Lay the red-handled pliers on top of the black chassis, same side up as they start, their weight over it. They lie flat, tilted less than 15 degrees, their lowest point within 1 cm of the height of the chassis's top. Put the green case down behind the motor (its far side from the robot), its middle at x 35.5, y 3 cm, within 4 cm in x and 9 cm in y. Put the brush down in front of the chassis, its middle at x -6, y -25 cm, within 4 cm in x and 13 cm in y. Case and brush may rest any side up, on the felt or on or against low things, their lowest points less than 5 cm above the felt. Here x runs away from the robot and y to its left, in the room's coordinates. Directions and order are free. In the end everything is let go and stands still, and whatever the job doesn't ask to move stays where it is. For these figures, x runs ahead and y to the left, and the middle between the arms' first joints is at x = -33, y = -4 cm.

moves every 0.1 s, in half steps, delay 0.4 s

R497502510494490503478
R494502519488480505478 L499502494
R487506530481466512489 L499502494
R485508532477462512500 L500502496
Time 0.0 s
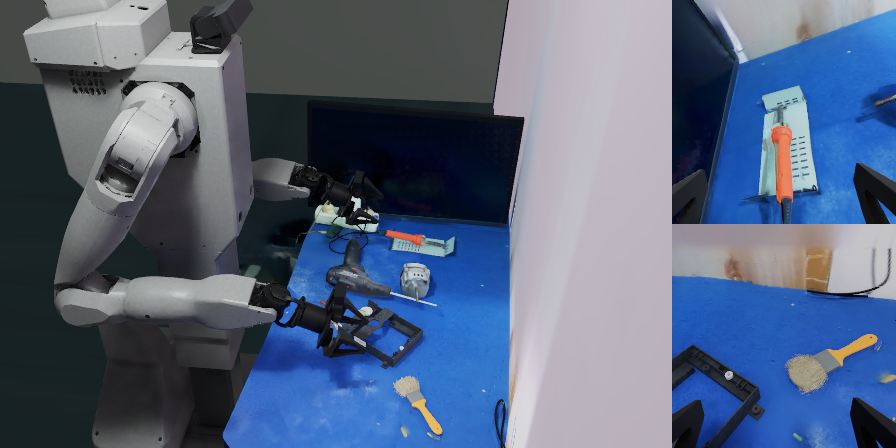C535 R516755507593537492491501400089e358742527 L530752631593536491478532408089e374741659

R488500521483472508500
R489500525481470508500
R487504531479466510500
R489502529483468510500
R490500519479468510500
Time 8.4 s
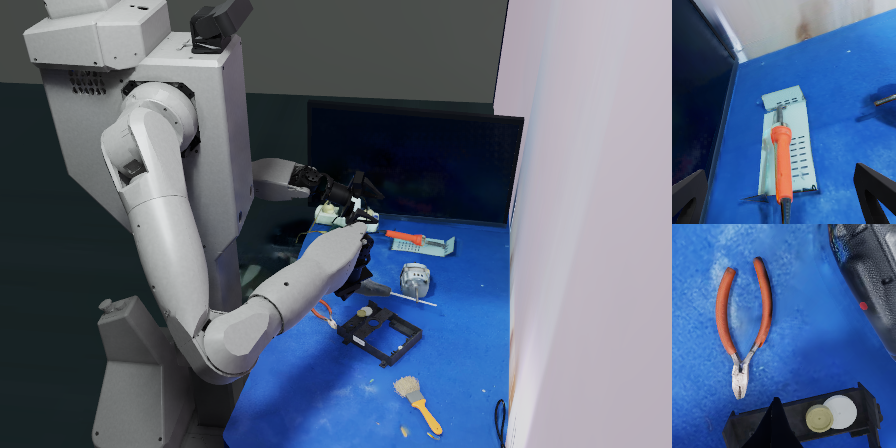C535 R504770554485597520581500559000e445716458 L530752630593536491478532408089e374741659

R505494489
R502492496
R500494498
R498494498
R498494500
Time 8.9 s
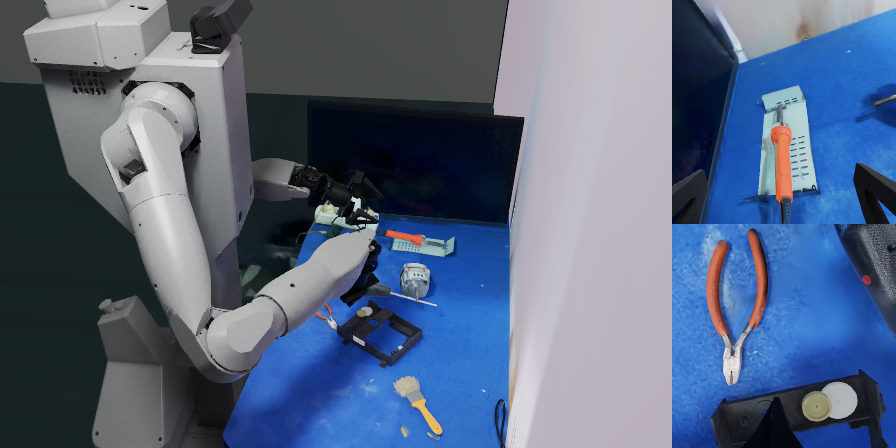C535 R506772553485597520581500559000e447715457 L530752630593536491478532408089e374741659

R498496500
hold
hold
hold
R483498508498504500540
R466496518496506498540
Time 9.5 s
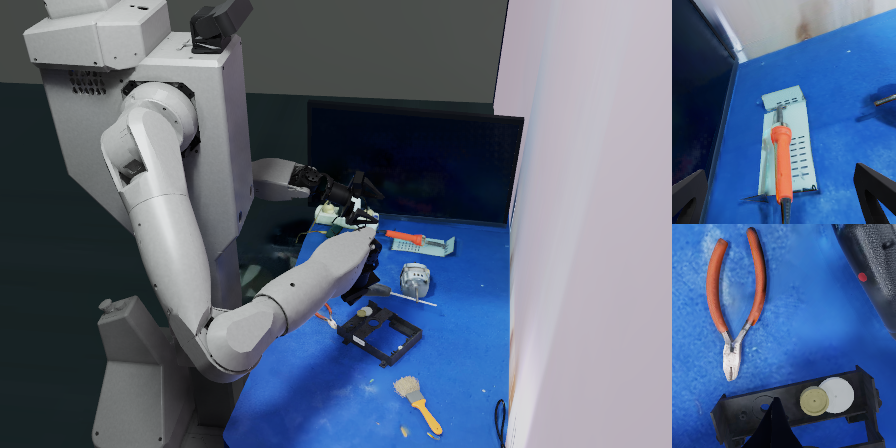C535 R506771553485597520580500559000e447714457 L530752630593536491478532408089e374741659

R435502535492508497540
R412510545490512497538
R420532541494508499525e489514507
R445546532498504498512e491514509
R483544512
R504528504
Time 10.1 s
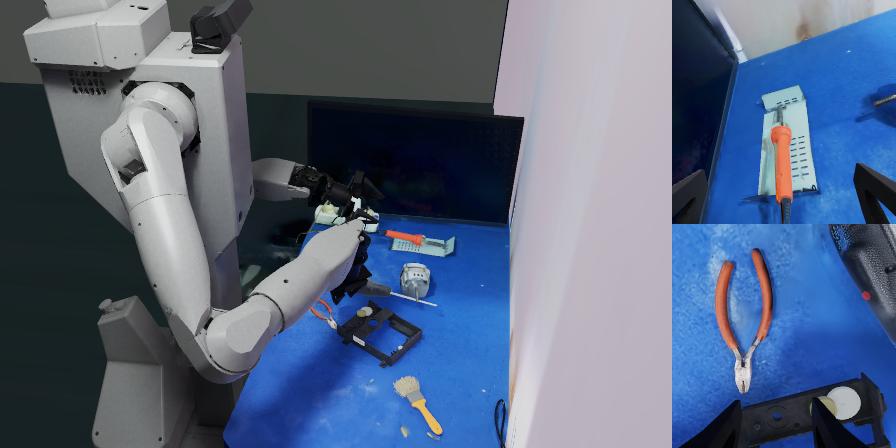C535 R500770556489598516584500554049e446715457 L530752630593536491478532408089e374741659

R504518500
R500508502
R500504502
R500504502
R498504504
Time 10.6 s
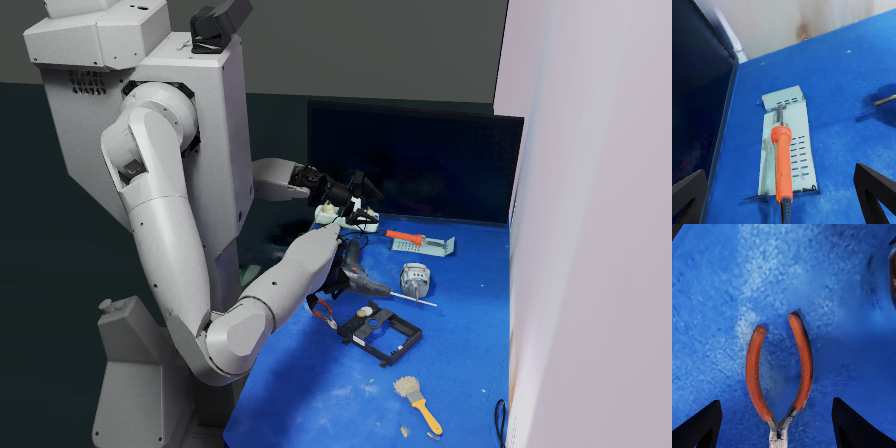C535 R490778560490599514586501551067e443718458 L530752630593536491478532408089e374741659

R500504502
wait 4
R496506502
R496510504
R494510505
R496510502
R498512500
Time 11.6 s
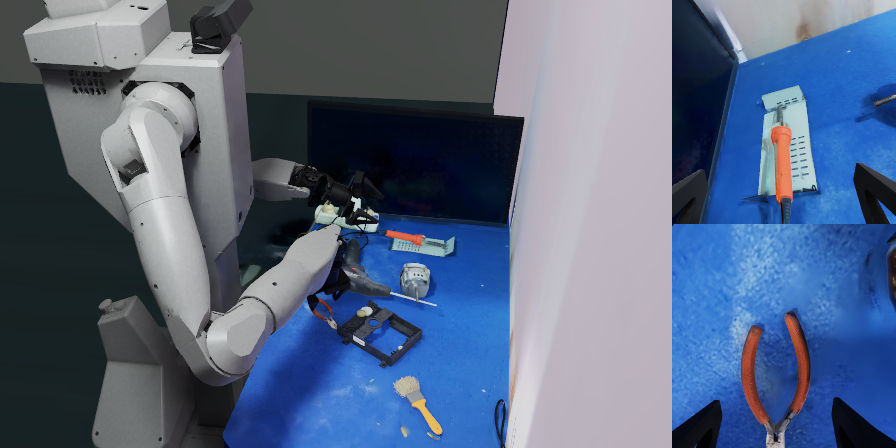C535 R490779561491599514586501551067e443718458 L530752630593536491478532408089e374741659

R498510500
R498512500
R500512502
R500512502
R498512500
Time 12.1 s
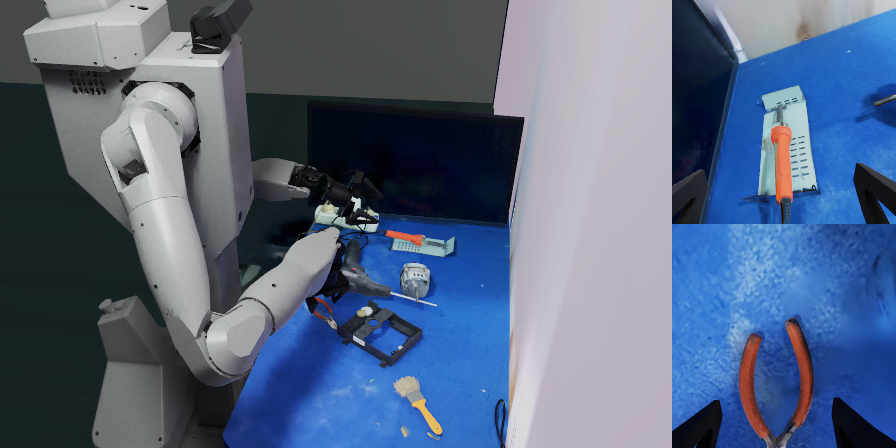C535 R489781561491599514586501551067e442719459 L530752630593536491478532408089e374741659

R500510500
R500510500
R500510500
R500510502
R500508502
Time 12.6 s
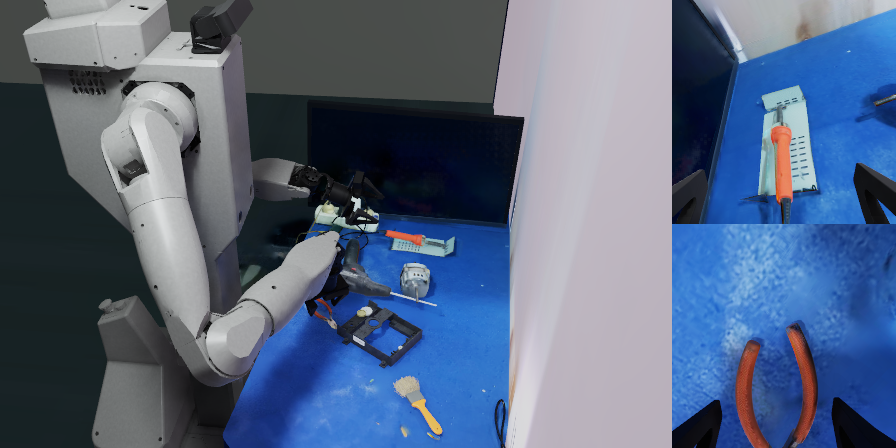C535 R489784561491599514586501551067e442720460 L530752630593536491478532408089e374741659

R500500500
hold
hold
hold
R500502500500500500460
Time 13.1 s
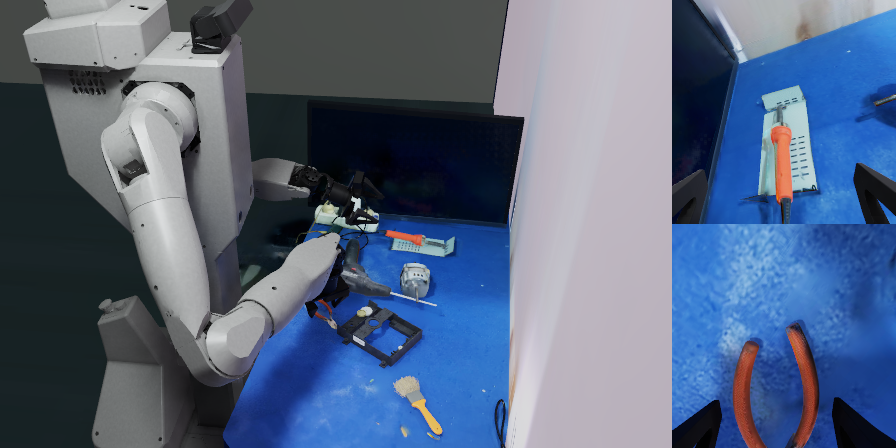C535 R489785561490599514586501551067e442720460 L530752630593536491478532408089e374741659

R500500500500500500460
R502500500500500500460
R504500500500500498460
R504500500500500498460
R502502500500500500460
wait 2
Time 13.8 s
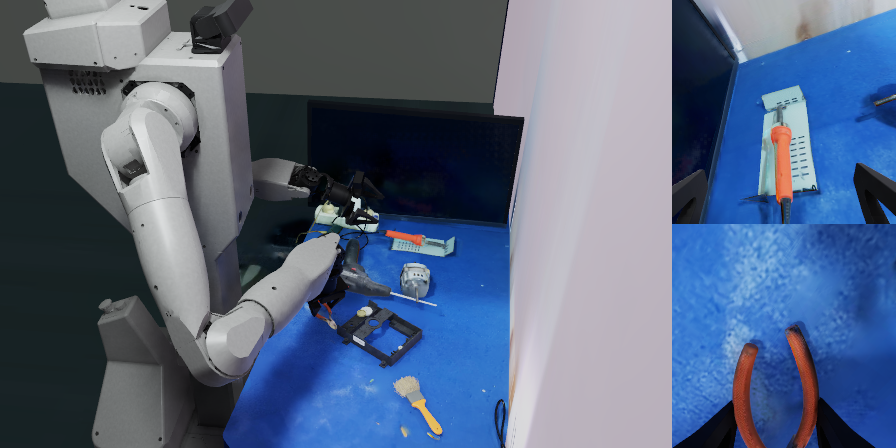C535 R489785561490599513586502552047e442720460 L530752630593536491478532408089e374741659

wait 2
R502486502
R502472502
R498442504
R496416504
R523418488500498500490
R549434469500496500490
R575466448500492500490
R588488437500492502490e528458479
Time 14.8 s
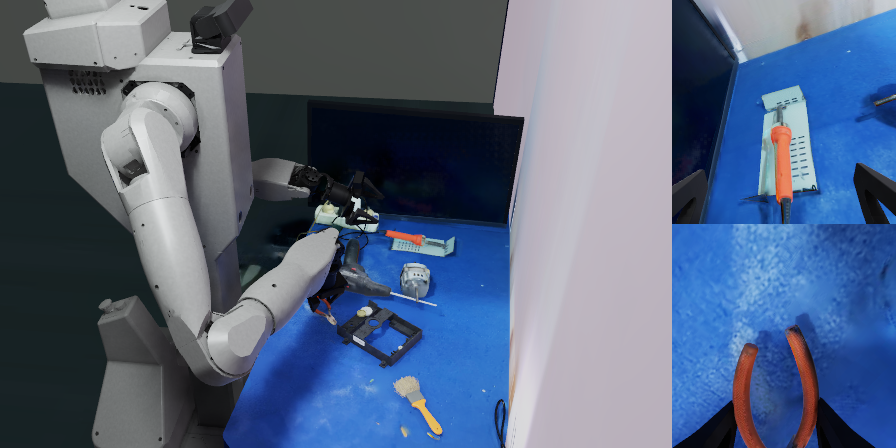C535 R488780562490599514586502552047e443719459 L530752630593536491478532408089e374741659

R593500430498492502490e530460483
R597494430498492502490
R590500440498494502490
R579510448498494502490
R545524467
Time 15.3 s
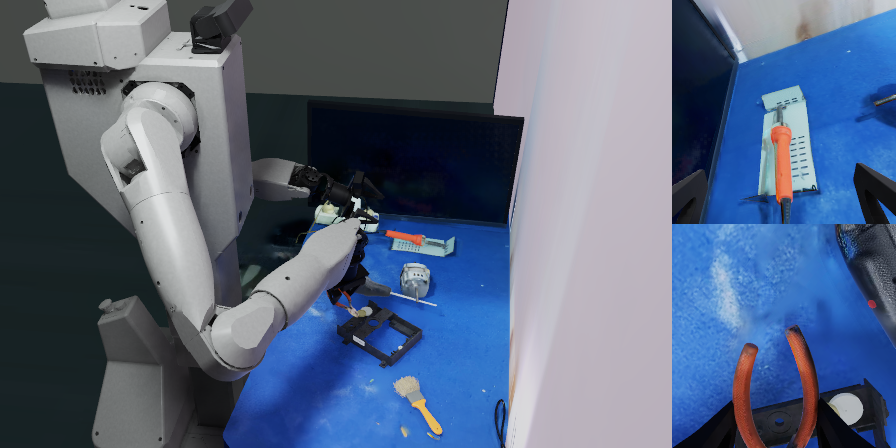C535 R503770554489598515582500557047e449712456 L530752630593536491478532408089e374741659

R517528488
R498522500
R492516503
R494504503
R496498500e506492497
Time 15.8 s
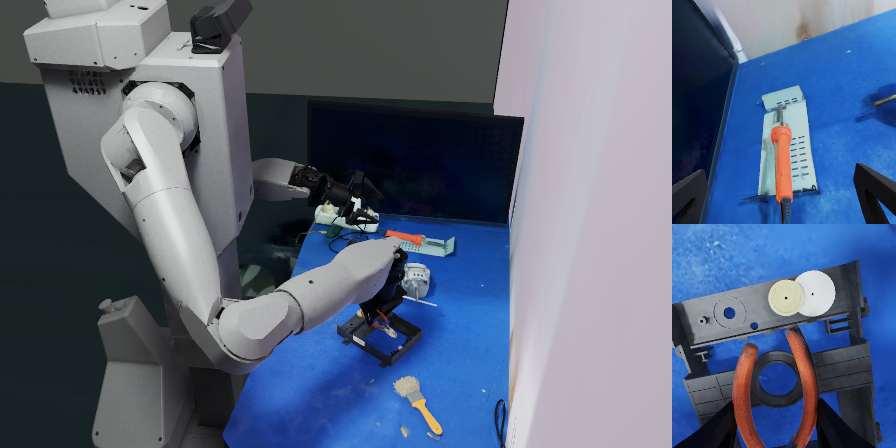C535 R523773540490599513580500560047e454707455 L530752630593536491478532408089e374741659

R498496500e506490497
hold
R498496500
R496496498
R496496498
